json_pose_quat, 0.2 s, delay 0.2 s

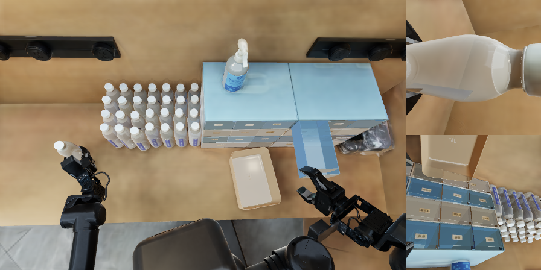R 165 -395 328, 78 25 -57, 58 2 81, 87. L 538 347 114, 88 36 -31, 37 -93 -4, 52. Camera 158 -38 1029, 31 -14 -94, -30 -95 4
{"right": {"position": [0.165, -0.395, 0.328], "rotation": [0.244, 0.577, 0.671, 0.396], "gripper": 0.087}, "left": {"position": [0.538, 0.347, 0.114], "rotation": [0.126, -0.797, -0.140, -0.575], "gripper": 0.052}}

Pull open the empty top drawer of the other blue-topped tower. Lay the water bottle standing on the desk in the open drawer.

{"right": {"position": [0.209, -0.291, 0.350], "rotation": [0.154, 0.399, 0.774, 0.466], "gripper": 0.088}, "left": {"position": [0.477, 0.246, 0.144], "rotation": [0.092, -0.747, 0.011, -0.658], "gripper": 0.040}}
